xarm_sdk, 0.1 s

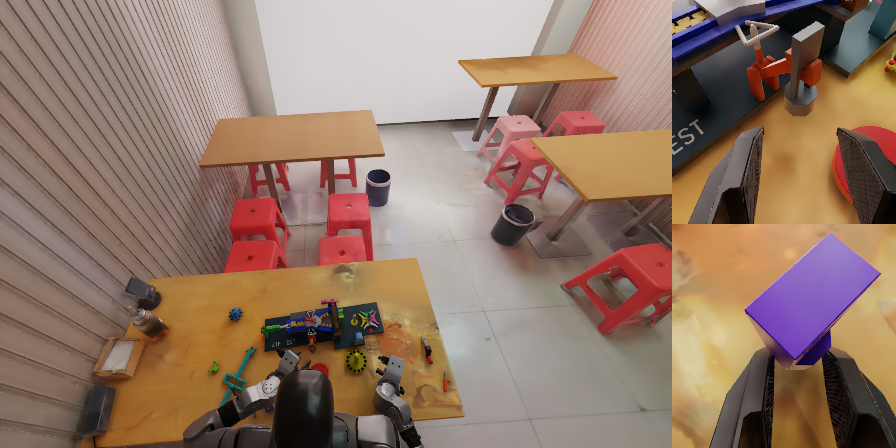R 200 -244 21, 61 -35 -71, -49 -87 1, 24. L 248 54 65, 67 -55 -50, -63 -77 0, 41. Camera -74 -67 1085, 67 -2 -74, -6 -100 -3
right.set_servo_cartesian([199.6, -243.6, 20.6, 179.4, -44.7, -29.1])
right.set_gripper_position(246)
left.set_servo_cartesian([248.0, 53.7, 64.7, 179.8, -60.0, -39.2])
left.set_gripper_position(422)

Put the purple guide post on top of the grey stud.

right.set_servo_cartesian([200.7, -242.6, 42.8, 179.8, -44.6, -29.0])
right.set_gripper_position(113)
left.set_servo_cartesian([248.0, 53.5, 64.6, 179.9, -60.1, -39.4])
